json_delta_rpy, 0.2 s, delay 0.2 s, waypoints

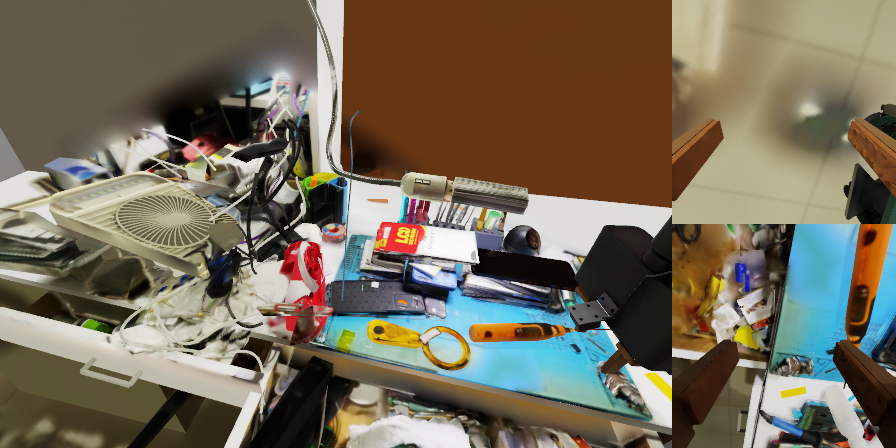R 627 -347 148, 4 0 -100, 100 -4 4, 52. L 236 419 -385, 15 0 -99, 2 -100 0, 72. Base. Camera 368 1 529, 82 0 -57, 0 -100 0

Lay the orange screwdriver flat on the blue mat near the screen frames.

{"done": true}
